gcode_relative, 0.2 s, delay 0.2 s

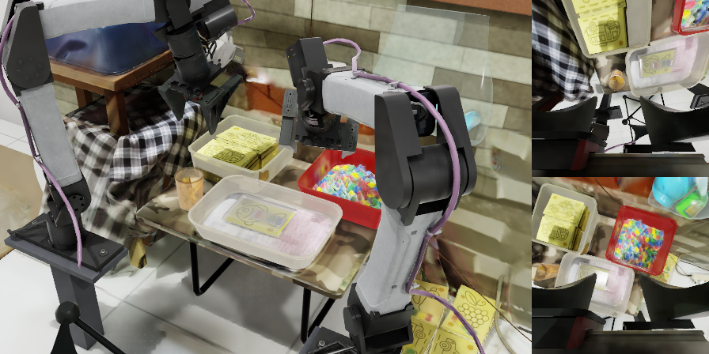R 292 -75 179, 72 21 -66, 29 -96 0, 86. L 243 165 198, 32 -7 -95, -18 -98 1, 86. Camera -569 -419 721, 74 39 -55, 48 -88 1

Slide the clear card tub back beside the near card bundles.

T1 G91 G1 X0.0 Y0.0 Z0.0 A0.0 B0.0 C0.0 S86.9
T2 G91 G1 X-0.4 Y0.1 Z0.4 A0.0 B0.0 C0.0 S87.0
